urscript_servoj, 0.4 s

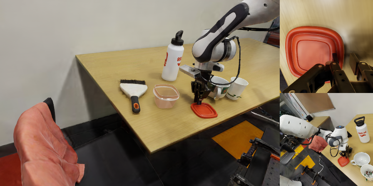R joints -31 47 1 -103 -1 138 92, 494 -289 17, -19 12 -98, 81 -54 -22, 26. Camera 261 540 534, 49 -68 -54, -75 -64 12
servoj([-0.5479, 0.8245, 0.0109, -1.8005, -0.0140, 2.4143, 1.6082])
rq_move(180)

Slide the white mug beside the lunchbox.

servoj([-0.5507, 0.7726, 0.0132, -1.8299, -0.0146, 2.3890, 1.6074])
rq_move(181)
